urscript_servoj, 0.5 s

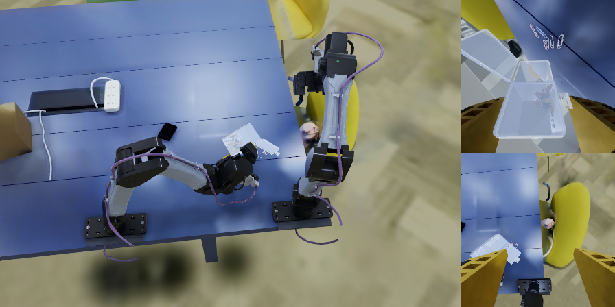R joints -13 77 98 -83 -6 -10, 275 -356 305, 48 0 -88, -2 -100 -1, 93. L joints -82 113 59 19 -53 100, 198 -121 90, 86 -36 -35, 1 70 -71, 82. Camera -470 -26 1196, 51 -5 -86, -9 -100 0
servoj([-0.2326, 1.3458, 1.7125, -1.4522, -0.1098, -0.1756]) # right
rq_move(0) # right
servoj([-1.4246, 1.9791, 1.0256, 0.3270, -0.9317, 1.7531]) # left
rq_move(30) # left

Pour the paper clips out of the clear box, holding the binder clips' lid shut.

servoj([-1.3799, 1.8638, 0.8698, 0.3873, -0.8924, 1.6295]) # left
rq_move(140) # left
